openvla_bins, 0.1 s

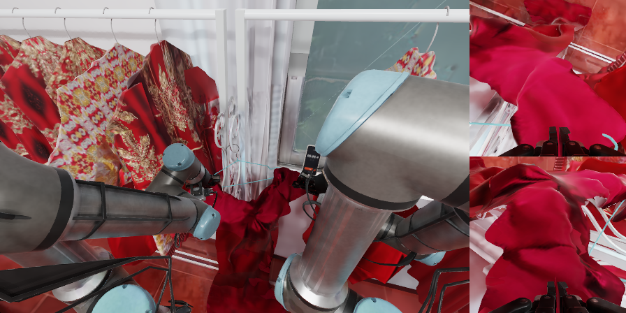R 235 106 859, -51 11 85, -70 -63 -33, 6. L -103 116 869, 15 38 91, -98 19 8, 6. Camera 1853, -4 -75 -65

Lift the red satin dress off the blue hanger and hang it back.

128 128 129 128 128 128 0 128 128 129 128 128 129 0
